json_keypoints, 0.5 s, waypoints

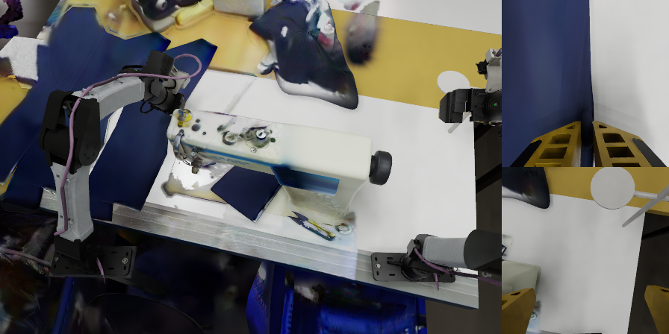R 271 -457 320, 47 -1 -88, -1 -100 1, 94. L 470 240 24, 33 -17 -93, -40 -92 2, 9. Camera -154 -18 955, 42 2 -91, 2 -100 -1
{"right": {"points": [214.8, -456.0, 425.8, 271.9, -400.2, 319.5, 270.6, -514.6, 320.3]}, "left": {"points": [430.8, 260.1, 135.8, 464.6, 227.0, 24.6, 476.0, 253.3, 23.9]}}

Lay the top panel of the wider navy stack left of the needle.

{"right": {"points": [214.8, -456.0, 425.9, 271.9, -400.2, 319.6, 270.6, -514.6, 320.4]}, "left": {"points": [436.0, 249.7, 129.4, 475.3, 221.6, 19.1, 483.1, 240.0, 19.0]}}
